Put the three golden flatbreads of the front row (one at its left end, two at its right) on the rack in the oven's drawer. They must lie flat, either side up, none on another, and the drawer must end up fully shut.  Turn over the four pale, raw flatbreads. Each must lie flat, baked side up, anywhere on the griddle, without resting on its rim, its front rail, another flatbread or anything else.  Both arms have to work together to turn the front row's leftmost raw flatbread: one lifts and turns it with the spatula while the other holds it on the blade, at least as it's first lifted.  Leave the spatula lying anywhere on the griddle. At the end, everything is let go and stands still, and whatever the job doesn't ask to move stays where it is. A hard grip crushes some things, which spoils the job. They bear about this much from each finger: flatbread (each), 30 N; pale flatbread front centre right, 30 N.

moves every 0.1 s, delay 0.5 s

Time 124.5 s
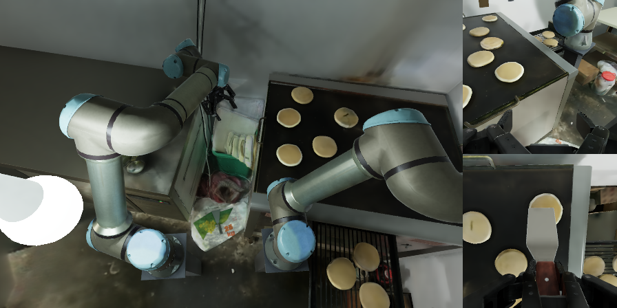C562 R705696331487599503482501402028 L497711406553567448430500429087

R431523517497499479490
R432523515497500479490
R432526512497500480490
R433526511498500480490
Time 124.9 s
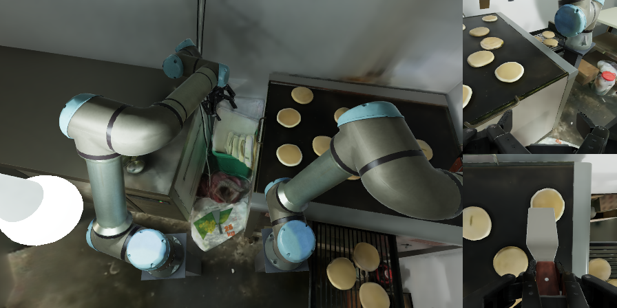C562 R690701336505600500481500402028 L497711406553567448430500429087

R433527509498500481490
R432527508497500481490
R432527506497500481490
R432527505497500481490
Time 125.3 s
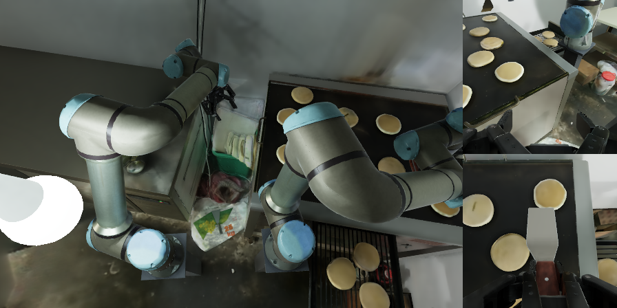C562 R665711342532595495482501402028 L497711406553567448430500429087

R432528503498500481490
R431529502497500482490
R431529500497500482490
R431529499497500482490
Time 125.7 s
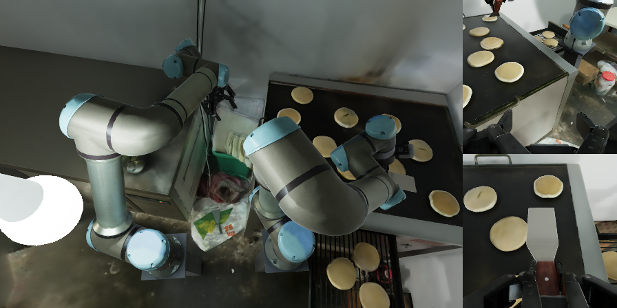C562 R640721346554584492482501402028 L497711406553567448430500429087

R435527497498500483490
R439525497498500484490
R450523497498500487490
R459521498499499490490
